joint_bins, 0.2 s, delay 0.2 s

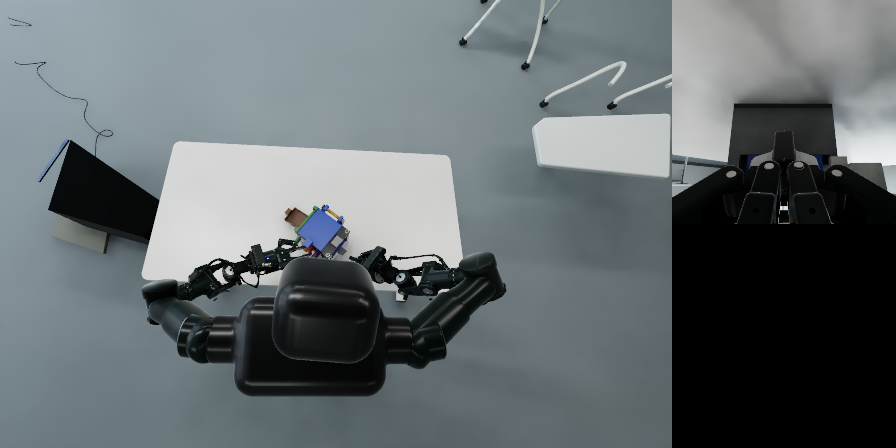R joints 56 -41 -26 108 -113 -8 -23, 276 -113 68, 42 57 -71, -80 60 0, 3. L joints -23 30 -14 -77 133 32 -21, 292 51 118, 36 -90 -25, -93 -38 1, 29. Camera 10 -45 1283, 31 0 -95, 2 -100 1

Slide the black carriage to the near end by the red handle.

128 128 128 128 128 128 128 9 128 128 129 128 128 128 126 82
